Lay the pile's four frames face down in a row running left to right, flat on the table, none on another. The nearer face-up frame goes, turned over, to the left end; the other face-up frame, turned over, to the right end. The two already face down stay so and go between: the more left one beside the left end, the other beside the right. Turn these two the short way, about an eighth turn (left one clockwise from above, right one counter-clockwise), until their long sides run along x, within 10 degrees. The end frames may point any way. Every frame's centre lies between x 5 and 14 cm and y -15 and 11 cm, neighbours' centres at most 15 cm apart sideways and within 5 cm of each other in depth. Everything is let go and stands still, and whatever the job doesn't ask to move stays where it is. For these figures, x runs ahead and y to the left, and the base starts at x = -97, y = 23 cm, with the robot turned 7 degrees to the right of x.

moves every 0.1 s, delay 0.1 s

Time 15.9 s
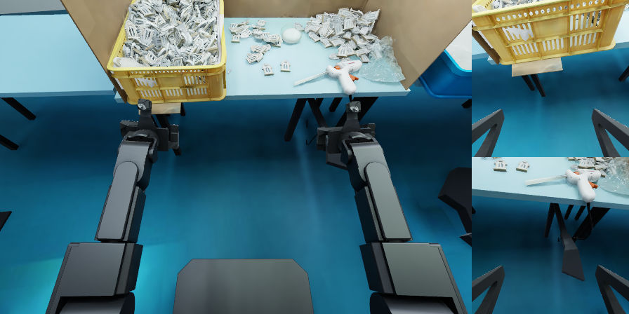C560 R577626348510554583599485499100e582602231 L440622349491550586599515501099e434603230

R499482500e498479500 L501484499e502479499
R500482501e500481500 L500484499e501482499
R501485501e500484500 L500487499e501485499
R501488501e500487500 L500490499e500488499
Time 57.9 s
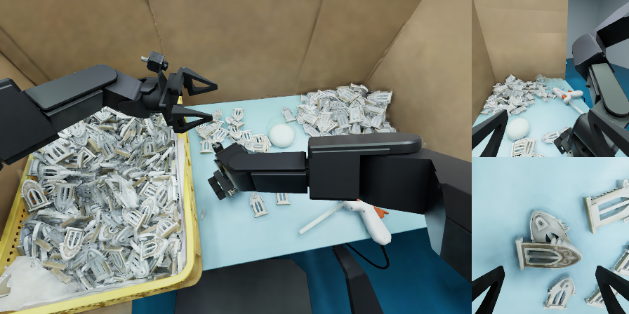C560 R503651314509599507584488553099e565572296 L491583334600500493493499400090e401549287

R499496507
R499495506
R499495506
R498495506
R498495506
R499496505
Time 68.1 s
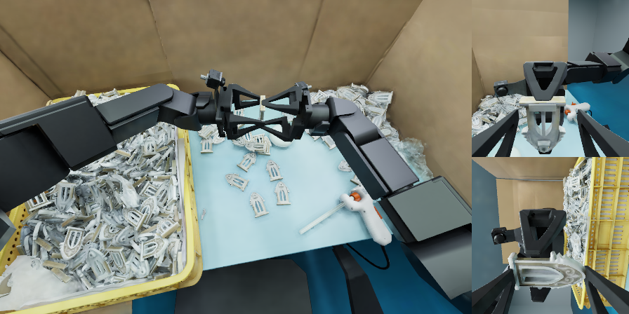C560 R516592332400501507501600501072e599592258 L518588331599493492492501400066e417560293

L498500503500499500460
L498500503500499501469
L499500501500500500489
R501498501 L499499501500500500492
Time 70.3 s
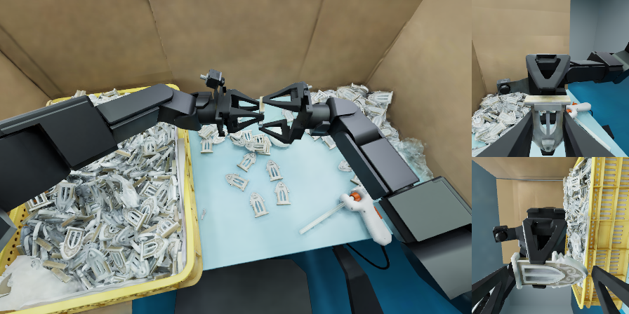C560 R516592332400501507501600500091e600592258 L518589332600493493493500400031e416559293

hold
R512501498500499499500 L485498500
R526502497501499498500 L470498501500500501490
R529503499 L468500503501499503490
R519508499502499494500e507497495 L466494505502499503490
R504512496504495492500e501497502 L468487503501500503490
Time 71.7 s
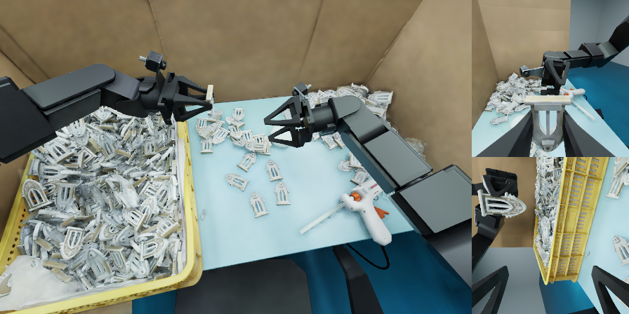C560 R520604328405531491529593521091e605585264 L490583335600502495495500400031e400548287

R493519496508491485500 L503496496
R493519495508490485465 L503497497
R492519495507490485465e500484521 L502498498
R491518496507490485477e499483522
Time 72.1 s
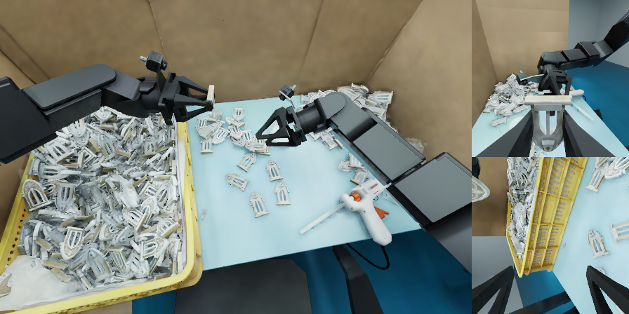C560 R517611326415551484543583535058e604582270 L490583334600501494494500400031e400548287

R494519496508490483500
R496518496508491485500
R492517494508490485500
R489515493508490485500
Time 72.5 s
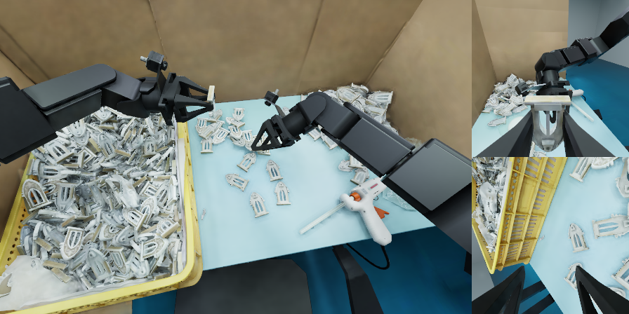C560 R516620325432572482556566550055e602577277 L490583334600501493493500400031e400548287

R485513494508489487500
R484512492508488487500e487487522
R486513493508489486500e485486523
R488514494509488485500
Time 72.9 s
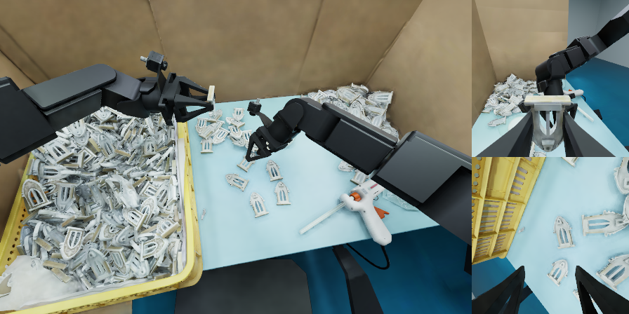C560 R514627323452586483561547564055e598575283 L490583334600501493493500400031e400548287

R485513492508488486500
R484515490508489486500
R485515492508489486500
R487516493508489486500e475490519
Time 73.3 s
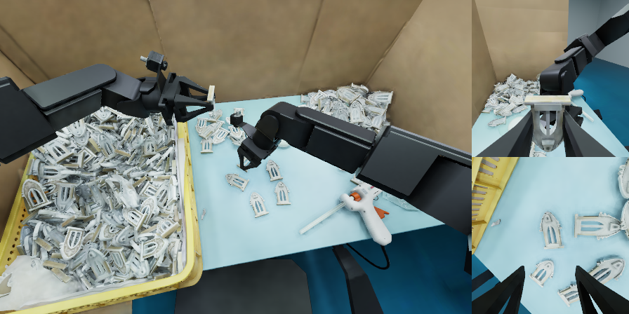C560 R510634321473595489559526576055e590572289 L490583334600501493493500400031e400548287

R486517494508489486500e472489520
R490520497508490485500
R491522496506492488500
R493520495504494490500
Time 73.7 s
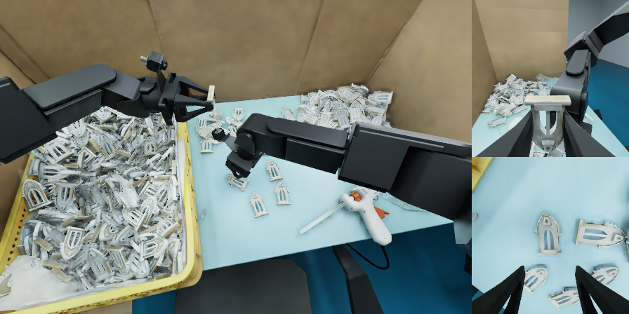C560 R505641319491600497551508585055e581571294 L490583334600501493493500400031e400548287

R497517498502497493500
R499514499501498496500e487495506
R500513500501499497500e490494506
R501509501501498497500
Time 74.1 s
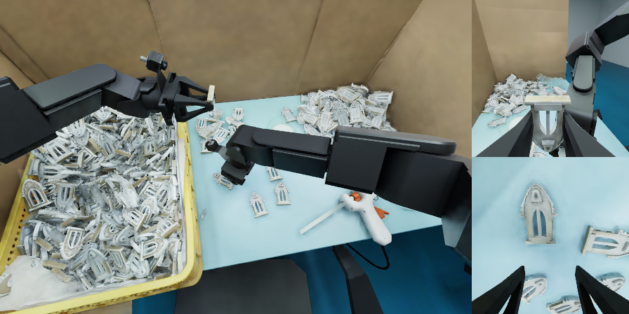C560 R505647318498600498549503587055e576571295 L490583334600501493493500400031e400548287

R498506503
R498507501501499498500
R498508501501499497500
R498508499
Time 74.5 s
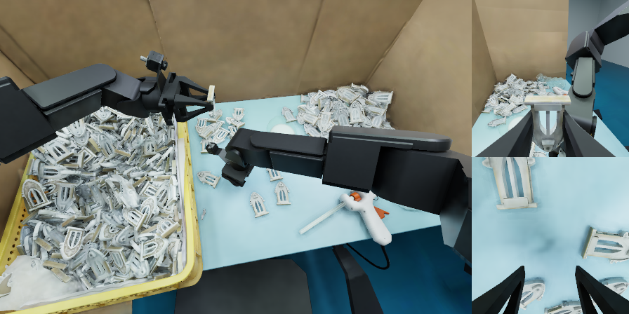C560 R505650319499600499548501588055e574571296 L490583334600501493493500400031e400548287

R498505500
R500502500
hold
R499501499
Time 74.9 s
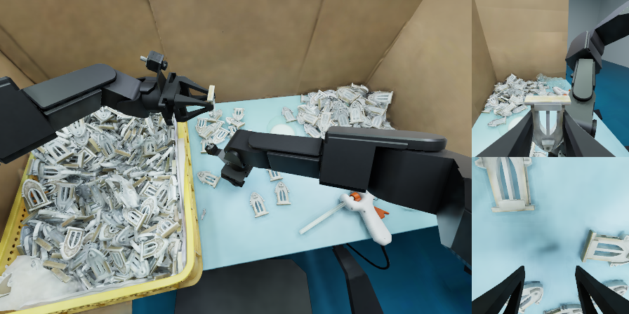C560 R505650319500600500548500588055e573571296 L490583334600501493493500400031e400548287

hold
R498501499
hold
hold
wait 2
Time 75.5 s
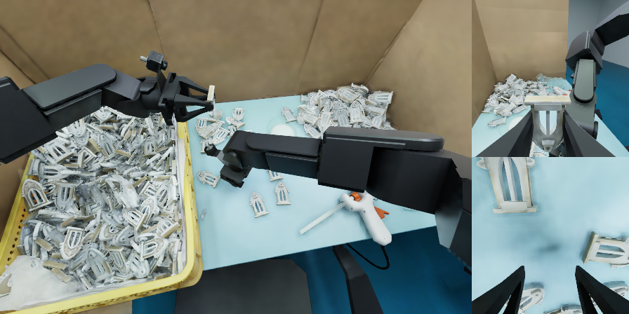C560 R504651319500600500548500588055e572571296 L490583334600501493493500400031e400548287

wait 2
R495498500503499505513
R491497501505499509513
R488496497506499513508
R488495497506499516500
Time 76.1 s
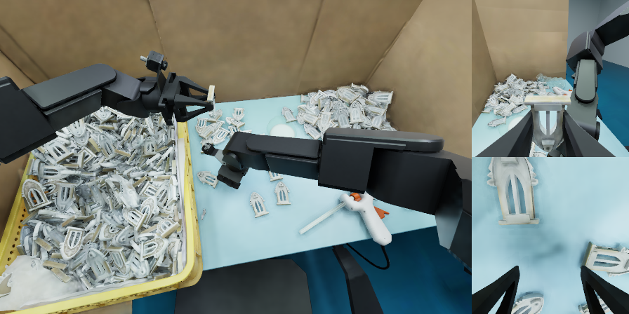C560 R499651320490599507546498589067e574572295 L490583334600501493493500400031e400548287

R489493498506500517500
R488492501507500516500
R485493499507500516500
R484495499507500517500
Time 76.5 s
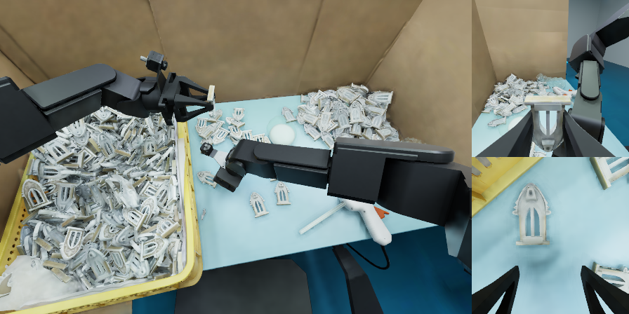C560 R492649320467593518545498589067e577575292 L490583334600501493493500400031e400548287

R485497499506500515500
R489500501505500511500
R490500502504501509500
R495500504502502506500
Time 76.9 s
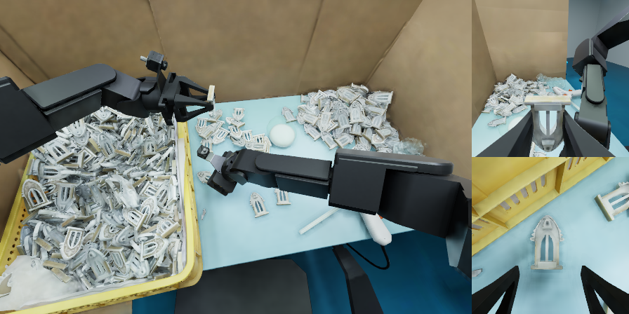C560 R485649320450583525543499590067e578578289 L490583334600501493493500400031e400548287

R496501503501501504500
R494500503502501504500
R492500503502501504500e496506494
R492501501501501504500
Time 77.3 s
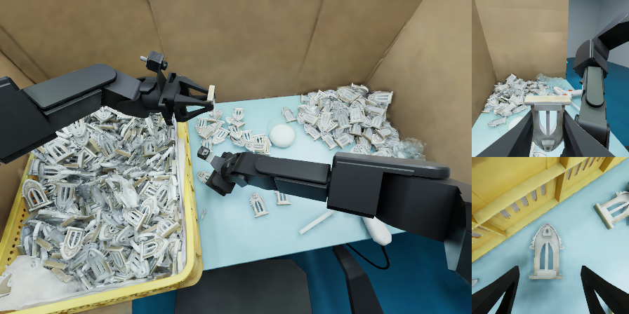C560 R483650320446580527543498590067e577580288 L490583334600501493493500400031e400548287

R493501502500501504500
R494500503501501504500
R497498504501502503500
R499499502
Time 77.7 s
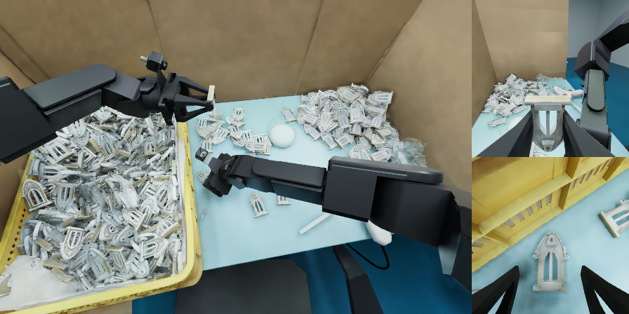C560 R481651320443577528543498590067e576581286 L490583334600501493493500400031e400548287

R500498502
R500497503
R500497502
R500497502
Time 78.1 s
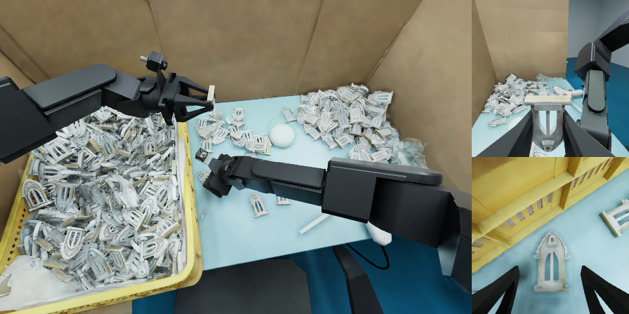C560 R481651321443577529543499590067e576582286 L490583334600501493493500400031e400548287

R499498501
hold
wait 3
R500503499
R500507498499500499500
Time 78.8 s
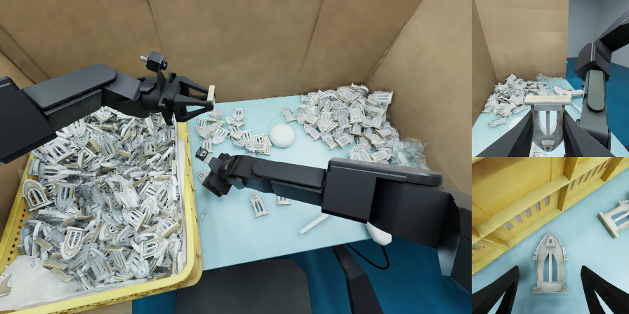C560 R481650321442576529544499590067e576582286 L490583334600501493493500400031e400548287

R501510498
R501510498
R501507499
R501506499
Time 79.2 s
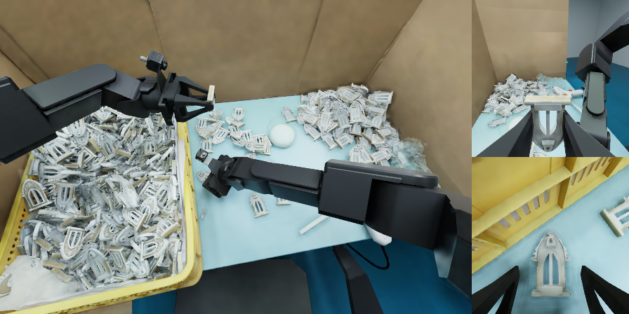C560 R481653321443577529545500590067e575583285 L490583334600501493493500400031e400548287

R501506499
R501507498
R501509498
R501507497
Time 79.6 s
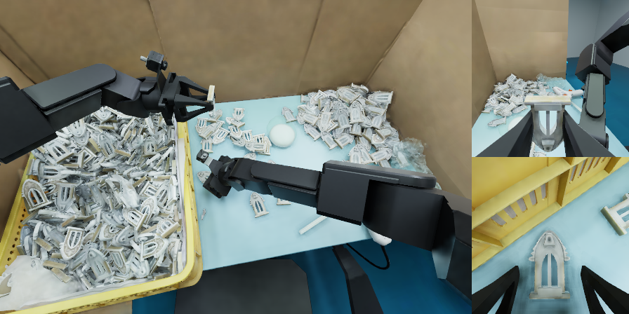C560 R481655321443577529545500589067e574583285 L490583334600501493493500400031e400548287

R501504497
R501502497
R501502497
R501502497
R501502497
R501501498
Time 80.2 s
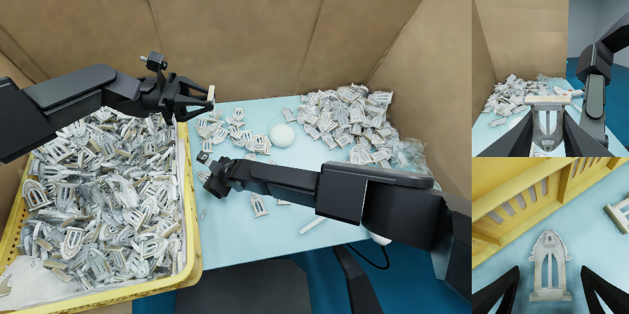C560 R481656321443577529545500590067e573583285 L490583334600501493493500400031e400548287

hold
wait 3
R500501501
R500502501
hold
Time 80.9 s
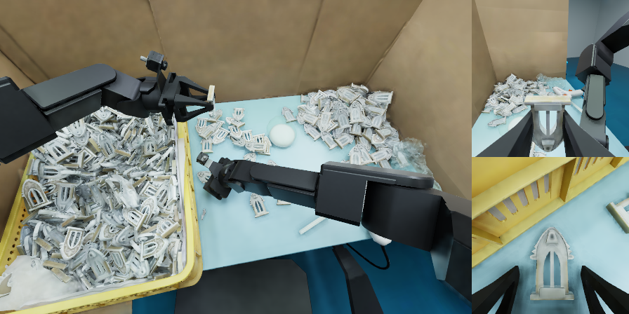C560 R481657321443577529544499590067e573583285 L490583334600501493493500400031e400548287

R498499500
R497498499500500501460
R497498499500500501460
R498499499500500500468
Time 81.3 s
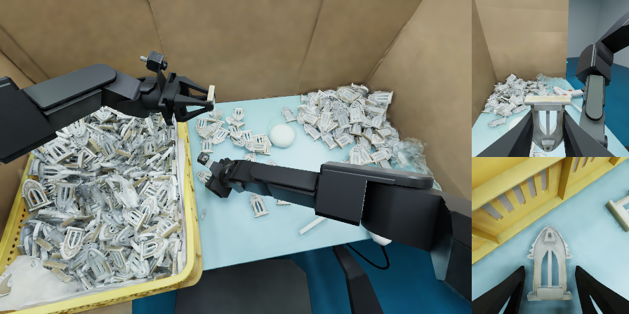C560 R481657321443577529544499590042e573583285 L490583334600501493493500400031e400548287

R499499499500500500481
R499499499500500500481
R500500500499500500481
R500495500
R500490501
R506483500500503500490
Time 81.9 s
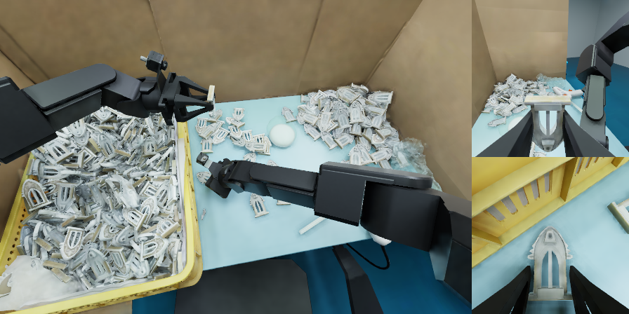C560 R480657320444578528544499590042e574584285 L490583334600501493493500400031e400548287

R512478499501506501490
R519481498501512502490
R522490496500517502490
R520494492499519502490
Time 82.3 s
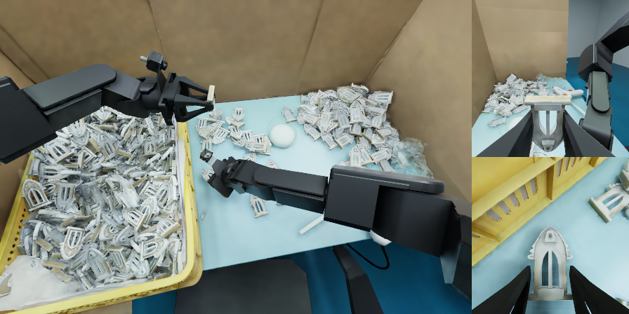C560 R487653320450578538559498581042e578586281 L490583334600501493493500400031e400548287

R518494492499519502490
R518492496500519502490
R520493498500520502490
R520494497500520502490e504515472
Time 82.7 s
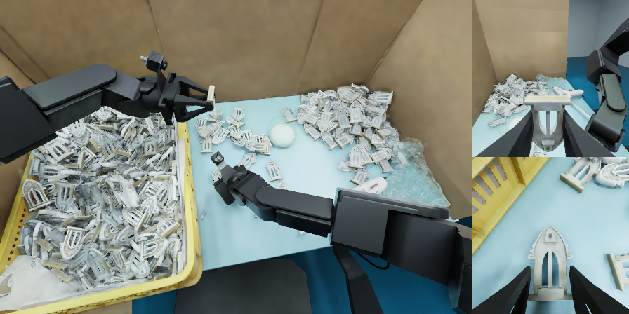C560 R493652318462578550579499562042e580592272 L490583334600501493493500400031e400548287

R519495496500519502490e502515473
R511495496499512502490
R505492499501509502490
R505489503502511502490
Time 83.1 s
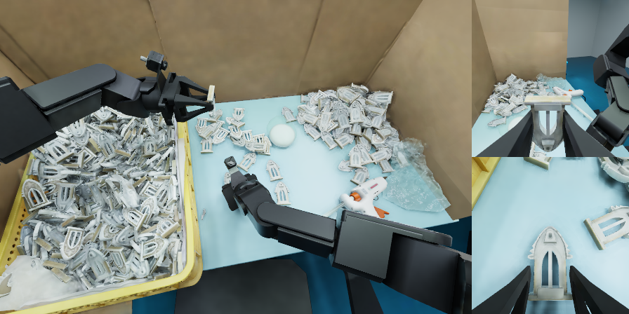C560 R501654316474578557589497545042e581597264 L490583334600501493493500400031e400548287

R504491501500510503490
R503494497500508503490
R502493501501505502490
R502493502501505502490
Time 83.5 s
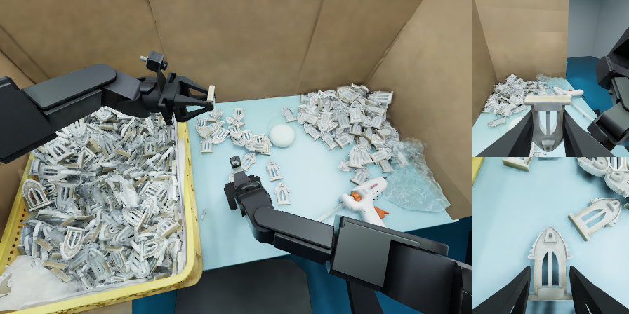C560 R503653315480578559594498534042e579598261 L490583334600501493493500400031e400548287

R503492502501507502490
R504493500500509502490
R501494500500505502490
R498493502
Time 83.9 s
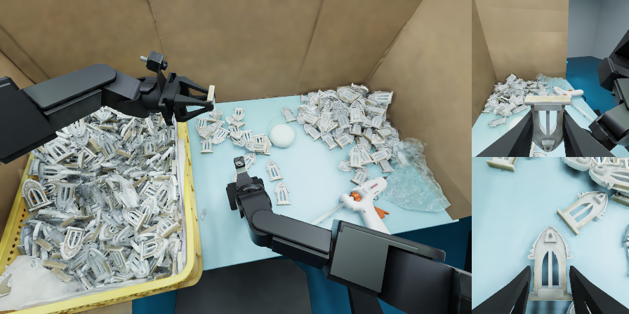C560 R505653314485578561597498526042e578599259 L490583334600501493493500400031e400548287

R499493504
R500492504
R500493504
R500493504
R500495503
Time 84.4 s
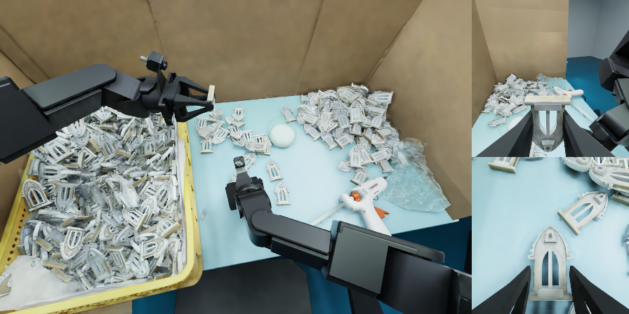C560 R505652315485577562597499525042e578600259 L490583334600501493493500400031e400548287

R501497502
R501497501
R501498501
hold
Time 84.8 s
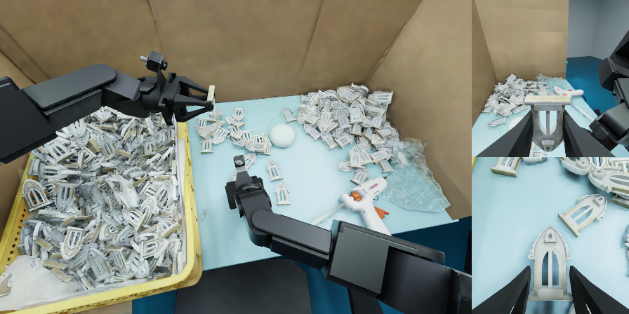C560 R504652315484577562597500526042e578600259 L490583334600501493493500400031e400548287

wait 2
R502504499500501499490
R502507497500501498490
R503508496
R502511495
R500511495
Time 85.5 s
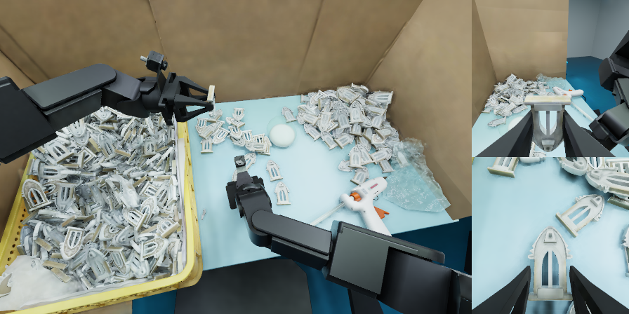C560 R505652315485576563597498525042e578600258 L490583334600501493493500400031e400548287

R500510496
R500510496
R499511497
R499510496
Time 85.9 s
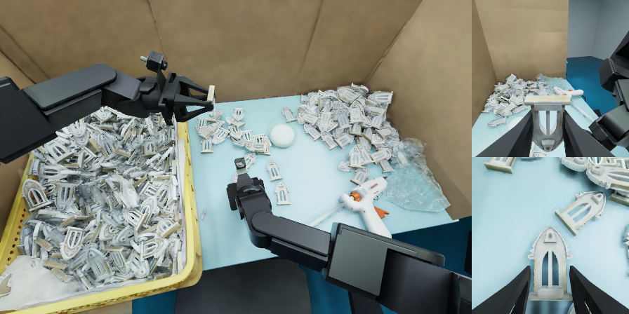C560 R506655315485576563597498525042e578600258 L490583334600501493493500400031e400548287

R499507496
R499505497
R499504497
R499503497
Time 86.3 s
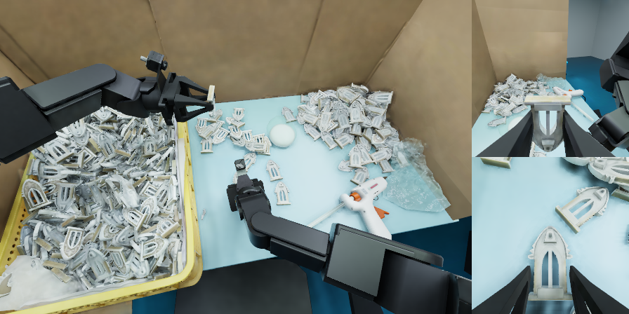C560 R506656314486577562597498525042e577600257 L490583334600501493493500400031e400548287

R500502498
hold
hold
hold
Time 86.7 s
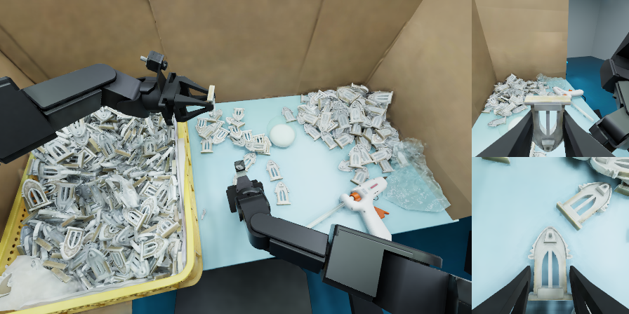C560 R506657314486577562597498525042e577601257 L490583334600501493493500400031e400548287

hold
R500498500500500499516
R500497500500500499516
R499491500500499500515
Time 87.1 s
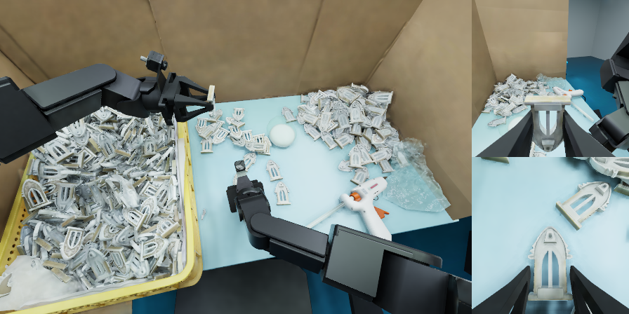C560 R506657314487577562597498524055e577601257 L490583334600501493493500400031e400548287

R498485501
R499473502 L500504499498497502490
R499463504501498502500 L500509497495494504490
R507458510500497508500 L498515492492492507490
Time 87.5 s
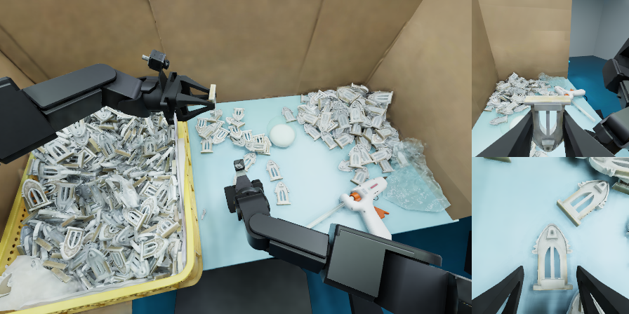C560 R505651312486580559597499524057e579600258 L492583335600503497497497400031e400548286

R514458514498497512500 L493523489489491509490
R519468513498499510500 L492519489492493507490
R520469518498499512500 L495517490492492508490
R518471515495497516500 L496518490489489509490
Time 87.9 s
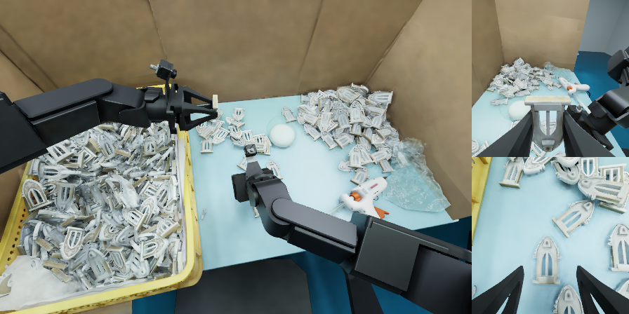C560 R508642314470580551594517528057e590596259 L492590334598515510512486402031e396548283

R528469521496498516509 L495522485488489511490
R530472520495499515509 L495523484487489510490
R527472519495499516506e530487489 L498519485487489509490
R525472518495498516500e527488489 L498518486488489510490
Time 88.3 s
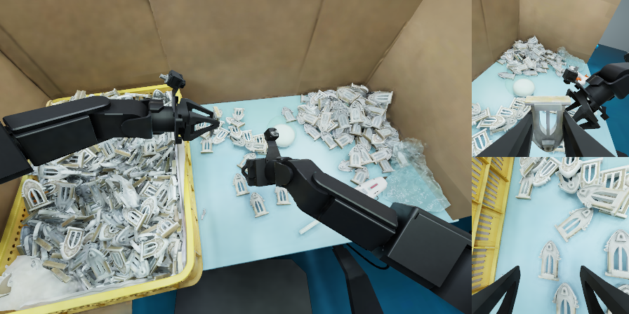C560 R515632320448574542585543529065e601591256 L491598332592532524533473410031e393549279

R528475518494499516500 L497518485488489510490
R530482515493499514500 L497517485487489509490
R532485516493500513500 L497517486488489510490
R531485516493499514500 L498517487488489510490
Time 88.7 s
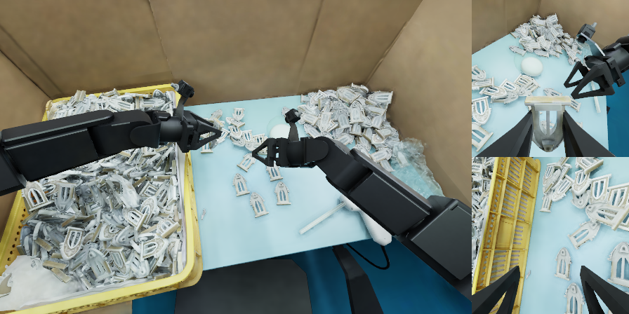C560 R521622325428561532569567527066e609588254 L491606330580550533553466422031e392550277

R530485517493499514500 L499516486488489509490
R531486519492499513500 L501517486488489509490
R531484520492499513500 L504517485487490508490
R531482522493500513500 L508515485487491508490
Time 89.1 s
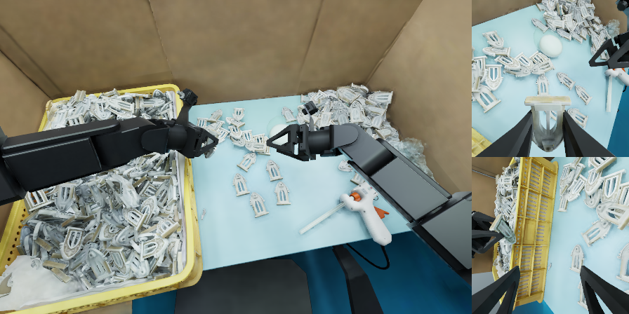C560 R528615328413544521548585520066e612585253 L488613327564567537572464441031e394552278

R531482520493499513500 L507515486488490509490
R530483519492499513500 L506516487488490508490
R530482520492499514500 L507517486487490508490
R528481520493499515500e496498509 L505518487488489509490
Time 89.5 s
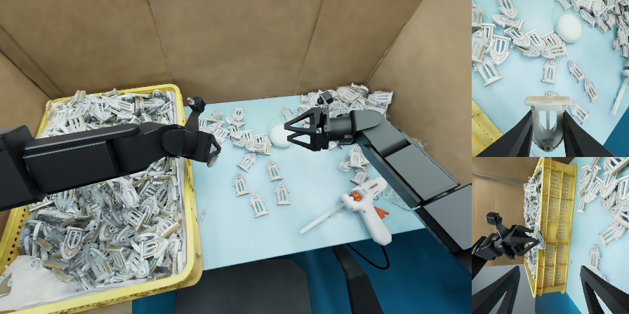C560 R537606333404524512526596511066e612584255 L488620325547581534586467461031e399556282

R527481520493499514500e494499510 L506517487488489509490
R522479519492499516500 L506518487487489509490
R518482517494499512500 L506519488488489509490
R515487514496500508500 L503521490488489509490
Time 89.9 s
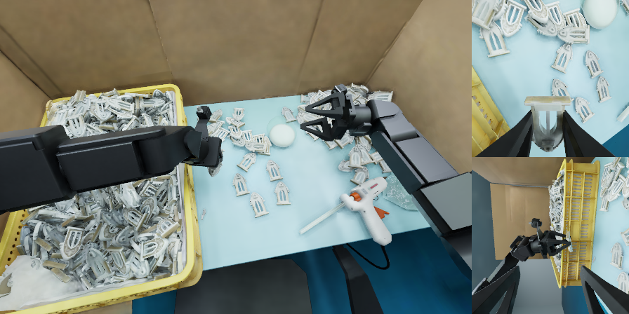C560 R546599338400505508505600502066e611584258 L490625321530591527595474481031e408561286

R508492508498500504500 L500524491487488510490
R503496505e494503501 L496526493487486511490
R500496502e493504500 L497528493487487511490
R499495503 L498529492487487511490
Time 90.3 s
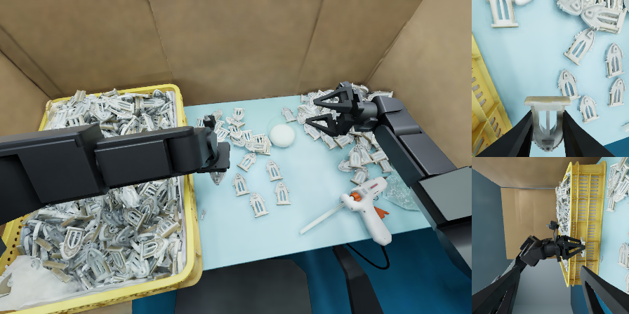C560 R548597341400501508501600500066e609584260 L490633317514598514599486500031e419565290

R500497500 L496532494489488510490
R500498500 L497532495492491507490
L494529495493493506490
L493521496495494505490
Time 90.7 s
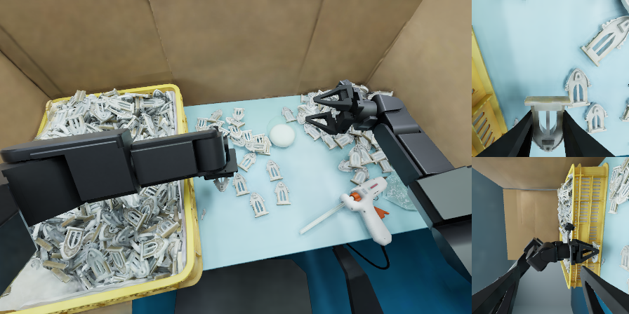C560 R548597341400501508501600500066e609585260 L491643315504600505599496512031e427570292

L495517498497497503490
L496516498498498502490
L495516497498498502490
L496514498
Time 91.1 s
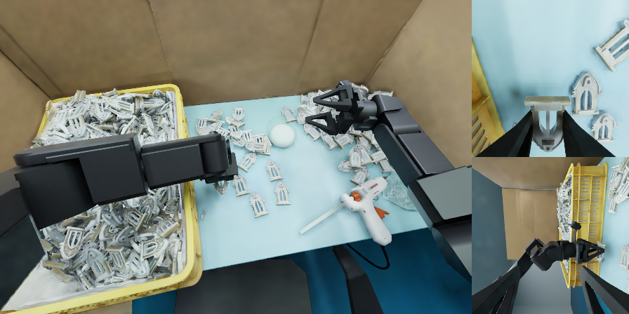C560 R548598341400501508501600500066e609585260 L490647315501600503599498515031e429572291

L496513498
L496512499
L496513498
L496511499
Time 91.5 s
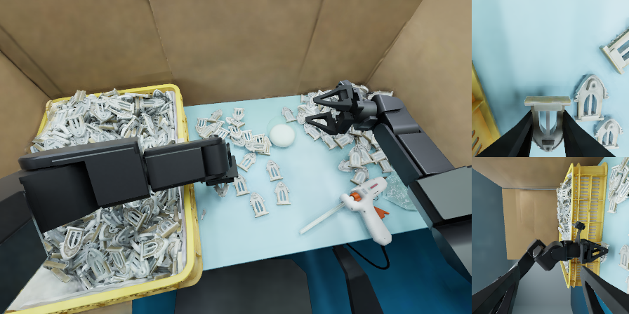C560 R548598341400501508501600500066e609585260 L490650315502600502599498515031e430573290

L496507499
L496504500
L496504500
L496504500
L496504500
